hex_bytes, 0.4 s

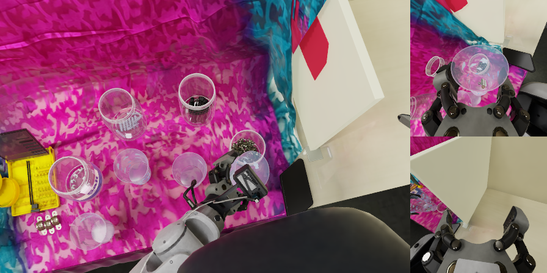R 427 699 265, -58 28 76, 80 2 60, 121. L 89 843 142, 54 44 72, 63 36 -69, 87. Camera 1046, 0 97 25, 100 0 0

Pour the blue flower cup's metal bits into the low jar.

8008008008008008000007DE56394E8DA580BCA60F
